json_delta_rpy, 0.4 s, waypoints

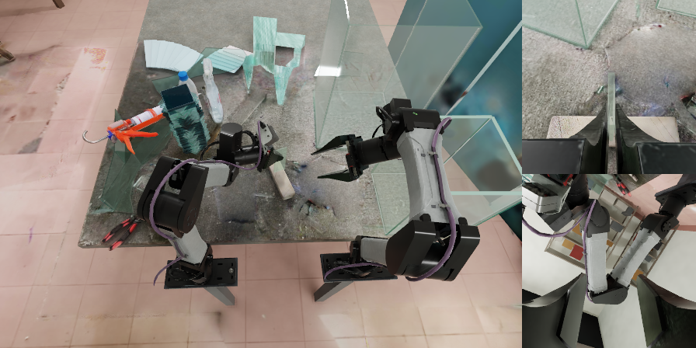R 187 -102 290, 15 80 -58, -84 -21 -49, 53. L 330 -19 117, 31 -92 -25, -95 -32 0, 5. Camera -169 43 868, 50 0 -87, -4 -100 -2

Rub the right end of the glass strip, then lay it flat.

{"right": {"position": {"x": 0.2, "y": 0.1, "z": 0.1}, "rotation": {"roll": 0.0, "pitch": 0.0, "yaw": -0.1}, "grip": 0.62}, "left": {"position": {"x": 51.1, "y": 23.1, "z": -9.5}, "rotation": {"roll": 2.0, "pitch": 1.1, "yaw": 1.6}, "grip": 0.00}}
